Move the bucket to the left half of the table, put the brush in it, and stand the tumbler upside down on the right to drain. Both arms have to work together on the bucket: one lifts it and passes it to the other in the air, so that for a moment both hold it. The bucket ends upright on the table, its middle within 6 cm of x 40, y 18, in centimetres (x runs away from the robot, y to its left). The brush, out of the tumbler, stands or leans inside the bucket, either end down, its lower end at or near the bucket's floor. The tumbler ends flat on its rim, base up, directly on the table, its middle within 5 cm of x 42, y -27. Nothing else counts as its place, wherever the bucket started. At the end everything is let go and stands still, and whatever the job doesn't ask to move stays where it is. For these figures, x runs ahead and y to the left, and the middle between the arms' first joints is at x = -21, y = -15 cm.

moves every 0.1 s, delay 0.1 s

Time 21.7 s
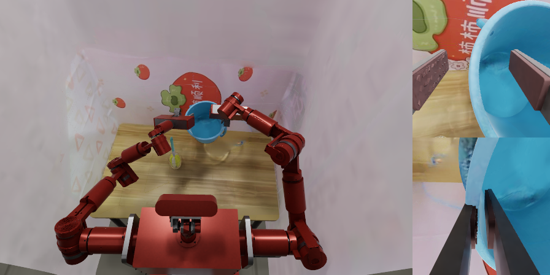C555 R530734440492593537400492499006e577657358 L485727444533557575594476477059e413729374

L501504502
L501504502500499500479
L501504503500499500479
L501504503500500500492
L501503502
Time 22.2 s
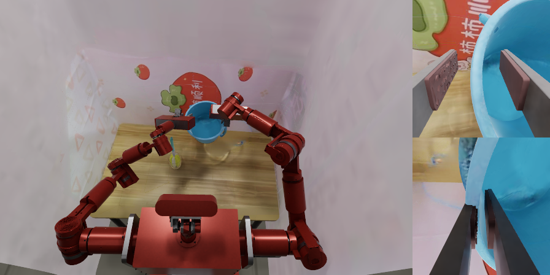C555 R530734440492593537400492499006e577657358 L486730446532557576595477477040e413731374

L500503502
L500503502
L501503501
L501502501
L500502502
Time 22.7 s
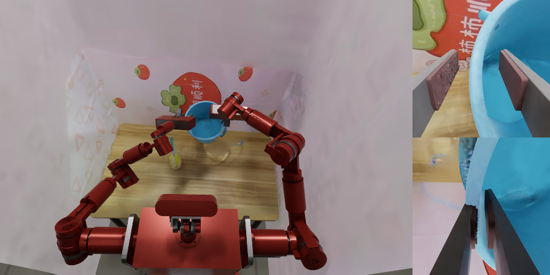C555 R530734440492593537400492499006e577657358 L486731447533557575594476477039e413731373

L500502502
L501502501
L501502501
L500502501
L500502501
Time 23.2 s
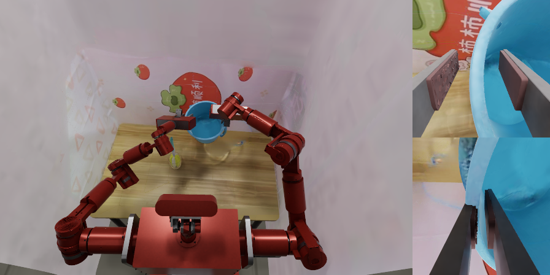C555 R530734440492593537400492499006e577657358 L487732448533557575594476477039e413732373

L501502501
L500502501
L500502501
L501502501
hold
